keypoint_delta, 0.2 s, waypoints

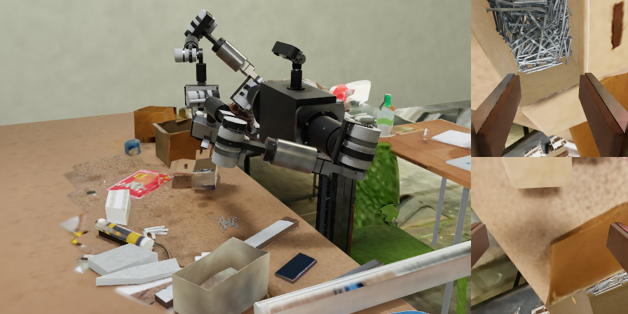R -142 593 2059, 1 100 0, -100 1 7, 73. L -121 674 1900, -16 89 43, -94 -26 20, 35. Camera 822, 0 34 94, 100 0 0

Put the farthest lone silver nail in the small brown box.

R500500500504501500495500500 L526460425463489510536510494
